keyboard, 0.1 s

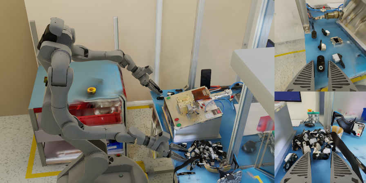R 276 1304 1260, 91 41 -6, -7 0 -100, 68. L 153 1296 1901, 70 71 -8, -11 0 -99, 44. Base. Camera 1324, 0 56 83, 100 0 0

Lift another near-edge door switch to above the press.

R> d1 r1 x41 L> a2 r9 w1
